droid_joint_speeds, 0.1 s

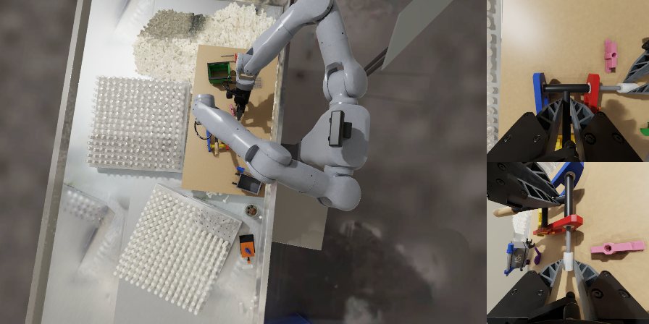R joints 34 -34 -62 -107 144 33 12, 388 -103 113, 11 73 -68, 15 -69 -71, 15. L joints 156 103 -124 -50 -85 45 -60, 489 -51 123, -1 -1 -100, -98 -22 1, 12. Camera 334 175 1167, 1 -7 -100, -99 -10 0

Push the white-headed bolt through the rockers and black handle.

[-0.11, -0.16, 0.08, 0.18, 0.06, 0.02, 0.07, 1.00, 0.00, 0.00, 0.00, 0.00, 0.00, 0.00, 0.00, 1.00]
